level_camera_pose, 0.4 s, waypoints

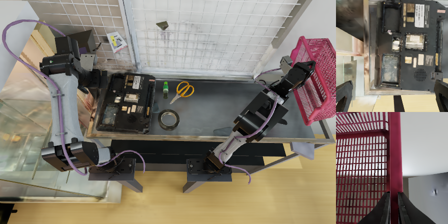R 615 567 534, 79 -18 59, -24 -97 1, 8. L -286 595 449, 2 89 46, 100 -1 -2, 90. Camera 896, 2 88 47, 100 -2 0
R654642383579482559476403501008 L429649362502589546600499498090

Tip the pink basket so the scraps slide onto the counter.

R664641379579513560517401500000
